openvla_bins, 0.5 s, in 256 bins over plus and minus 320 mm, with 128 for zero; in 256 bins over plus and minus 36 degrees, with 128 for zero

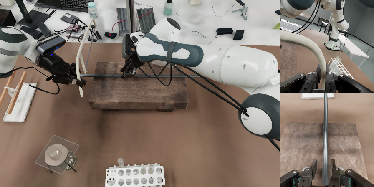R -83 -98 985, -59 46 67, -2 -83 56, 36. L -226 -42 781, 84 54 -6, -38 50 -78, 12. Camera 932, 2 -55 -83

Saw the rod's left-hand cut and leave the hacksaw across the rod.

128 130 132 128 128 128 104 128 128 128 128 128 128 0
